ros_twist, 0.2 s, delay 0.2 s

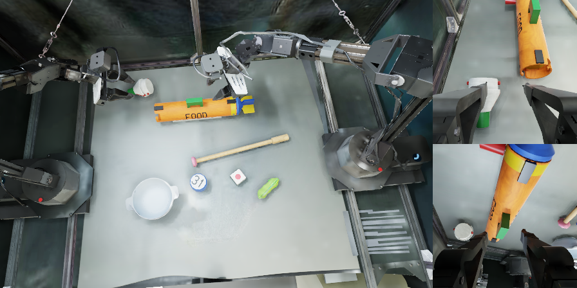R 225 -31 132, -9 60 -79, -96 -26 -9, 44. L 279 229 100, 2 -79 -62, -100 -2 0, 45. Camera -181 -17 835, 32 -1 -95, -9 -100 -1

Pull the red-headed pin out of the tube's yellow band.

right_twist: {linear: {x: 0.010, y: -0.023, z: -0.004}, angular: {x: -0.15, y: -0.15, z: 0.34}}
right_gripper: {position: 0.044}
left_twist: {linear: {x: -0.042, y: -0.118, z: 0.033}, angular: {x: 0.15, y: 0.04, z: 0.05}}
left_gripper: {position: 0.046}
